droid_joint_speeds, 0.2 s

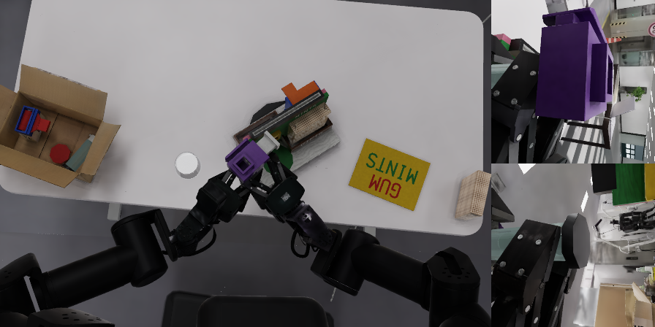R joints -40 -29 100 -73 143 57 22, 403 45 267, 60 75 28, -78 63 0, 48. L joints -11 45 -61 -109 34 -4 25, 399 43 203, 81 -52 -27, -54 -84 0, 29. Camera 130 17 1420, 22 3 -97, 14 -99 0

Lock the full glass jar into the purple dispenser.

[0.00, 0.00, 0.00, 0.00, 0.00, 0.00, 0.00, 0.97, 0.01, -0.03, -0.01, 0.07, -0.02, -0.04, -0.01, 1.00]
